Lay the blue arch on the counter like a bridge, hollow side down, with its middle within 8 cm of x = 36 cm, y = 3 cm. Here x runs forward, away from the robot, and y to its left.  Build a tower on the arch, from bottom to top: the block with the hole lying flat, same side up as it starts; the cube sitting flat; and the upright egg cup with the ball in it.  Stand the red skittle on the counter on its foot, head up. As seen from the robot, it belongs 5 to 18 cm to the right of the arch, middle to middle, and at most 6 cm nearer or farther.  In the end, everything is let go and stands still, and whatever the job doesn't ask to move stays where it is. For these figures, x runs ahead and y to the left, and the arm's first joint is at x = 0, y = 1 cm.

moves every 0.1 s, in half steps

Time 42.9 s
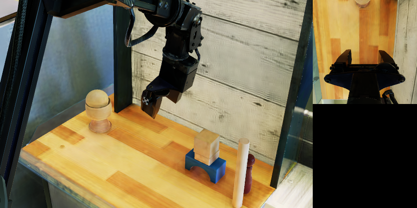C533 R500603407481597515562500579055

R431504545511498514500
R429500547513498514500
R433500544512498512500
R438504539512496512500
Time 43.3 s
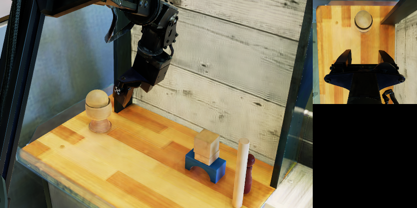C533 R489603414471593523563500578055

R445508534510496512500
R455508530510496508500
R464506525509496507500
R469502520507496505500
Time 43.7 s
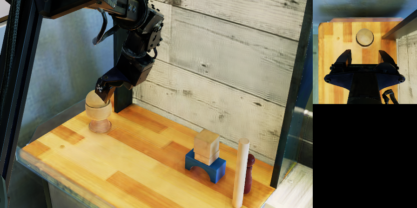C533 R482604419465589528564501577055

R478506514505496503500
R480508514505496503500
R482508513507496503500
R484508513506496501500
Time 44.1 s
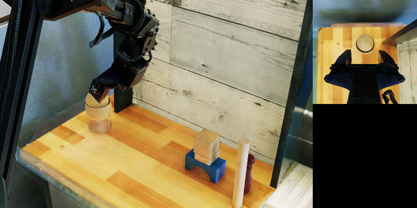C533 R479606421463588530564501577055

R486508511504496501500
R485510509505496503500
R485506509
R491504506
